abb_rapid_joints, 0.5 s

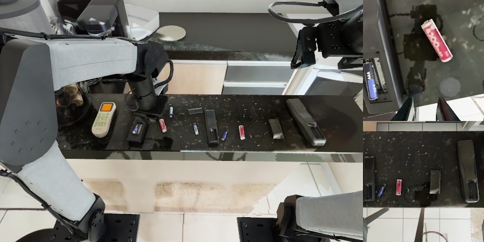R joints -12 77 97 -85 -7 -11, 271 -265 303, 46 3 -89, 2 -100 -2, 98. L joints -22 96 68 -57 0 -8, 292 114 80, 9 -3 -100, -23 -97 1, 20. Camera -84 8 550, 62 3 -78, 3 -100 -1
T_ROB_R: MoveAbsJ [-12.0,76.8,97.5,-84.6,-7.1,-11.2], vmax, fine, tool0;
T_ROB_R: g_MoveTo 98.1;
T_ROB_L: MoveAbsJ [-21.7,95.8,68.1,-57.1,-0.2,-8.4], vmax, fine, tool0;
T_ROB_L: g_MoveTo 20.2;

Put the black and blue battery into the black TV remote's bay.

T_ROB_R: g_MoveTo 98.2;
T_ROB_L: MoveAbsJ [-34.9,102.1,75.5,-56.3,-2.3,-17.4], vmax, fine, tool0;
T_ROB_L: g_MoveTo 19.3;
